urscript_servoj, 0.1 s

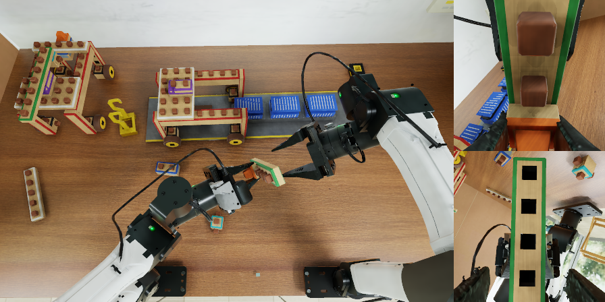R joints 6 91 80 -83 -57 57, 245 -76 247, -14 83 -55, -83 -40 -39, 54. L joints -38 58 21 28 23 27, 227 -9 222, 48 -87 -15, -83 -39 -40, 30. Camera 60 36 785, 36 1 -93, 0 -100 -1
servoj([0.1099, 1.5805, 1.3906, -1.4525, -0.9981, 0.9910]) # right
rq_move(109) # right
servoj([-0.6639, 1.0072, 0.3655, 0.4808, 0.4101, 0.4758]) # left
rq_move(173) # left

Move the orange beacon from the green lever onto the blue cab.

servoj([0.1156, 1.5705, 1.3545, -1.4035, -1.0103, 1.0167]) # right
rq_move(111) # right
rq_move(255) # left
